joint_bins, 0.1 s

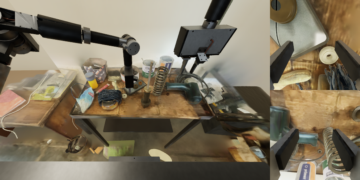R joints 38 67 -10 -84 124 100 -123, 475 -228 257, -1 -1 -100, -8 100 -1, 39. L joints -30 96 28 -76 -128 72 17, 566 33 53, 1 0 -100, -100 -10 -1, 50. Torso joints 552. Base. Head 0 48. Camera 144 -2 496, 67 0 -74, 0 -100 0

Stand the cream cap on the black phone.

128 128 128 128 128 128 128 121 124 122 128 116 128 124 113 155 128 128 128 128 128 128
